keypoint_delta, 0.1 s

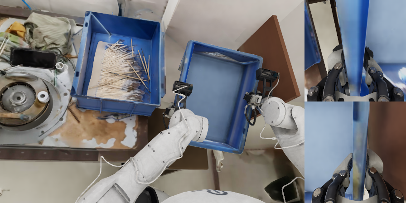R 588 711 381, 13 74 66, 99 -6 -13, 14. L 291 790 314, 15 83 53, 98 -7 -17, 17. Camera 850, 22 89 39, 97 -24 0

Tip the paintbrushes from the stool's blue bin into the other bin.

R499526499511512483484514487 L499522489478514483512511477
